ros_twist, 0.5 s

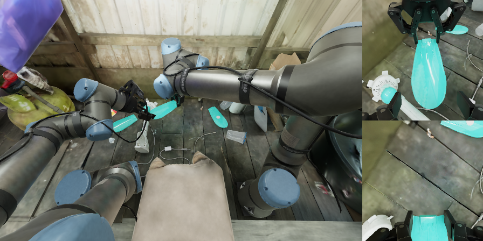R 444 15 163, 0 -6 -100, -82 -58 4, 52. L 358 139 194, 37 -52 -77, -81 -58 -1, 88. Camera -118 0 765, 59 -2 -81, -1 -100 1

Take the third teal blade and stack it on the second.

right_twist: {linear: {x: 0.000, y: 0.000, z: 0.000}, angular: {x: 0.00, y: 0.00, z: 0.00}}
right_gripper: {position: 0.040}
left_twist: {linear: {x: 0.043, y: -0.065, z: -0.065}, angular: {x: -0.02, y: 0.00, z: 0.00}}
left_gripper: {position: 0.061}
